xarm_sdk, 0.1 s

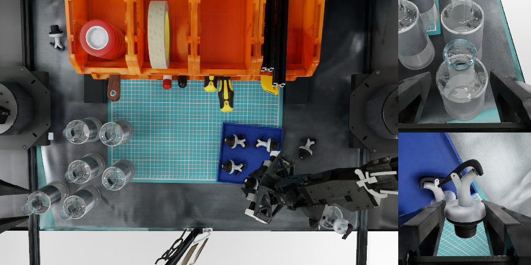R -174 -121 87, -15 38 -91, -84 43 32, 31. L -215 390 134, -9 -84 -53, -99 12 -2, 52. Camera -1 4 866, -7 0 -100, 1 -100 0
right.set_servo_cartesian([-173.7, -121.4, 86.8, 160.6, 14.9, -122.2])
right.set_gripper_position(469)
left.set_servo_cartesian([-215.0, 390.1, 133.8, -178.3, -57.9, -98.0])
left.set_gripper_position(788)

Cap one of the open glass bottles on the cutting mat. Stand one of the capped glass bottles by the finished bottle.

right.set_servo_cartesian([-173.7, -121.5, 86.8, 160.6, 14.9, -122.1])
right.set_gripper_position(303)
left.set_servo_cartesian([-216.2, 380.2, 129.4, -178.8, -58.0, -97.2])
left.set_gripper_position(783)
